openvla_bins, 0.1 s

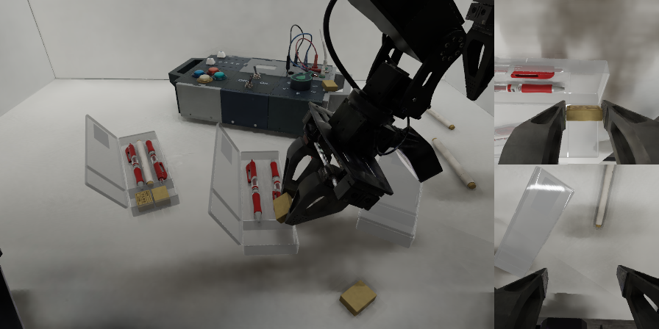R 322 -94 370, 0 81 58, 100 -3 4, 68. L 56 44 355, -46 73 50, 6 59 -81, 32. Camera 312, 0 -81 -59

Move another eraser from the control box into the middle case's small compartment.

128 128 128 128 128 128 255 128 130 129 128 128 129 0
